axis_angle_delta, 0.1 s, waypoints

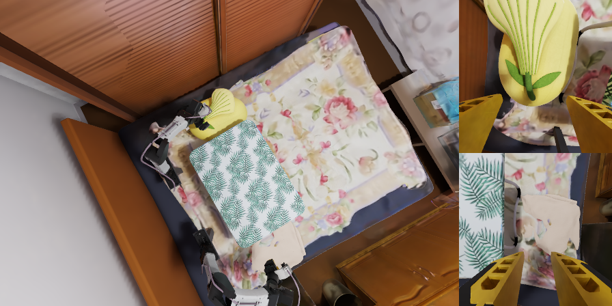R 320 -503 394, 38 6 -92, 9 -100 -3, 37. L 348 459 319, 32 7 -95, 18 -98 -1, 92. Camera 354 103 1542, 4 6 -100, 88 -47 0

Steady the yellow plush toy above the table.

right position: 0.6 1.3 2.9; rotation: -0.21 -0.74 0.64 5.3; gripper: 3.8
left position: 0.2 1.0 -1.1; rotation: -0.69 -0.14 -0.71 0.8; gripper: 9.3
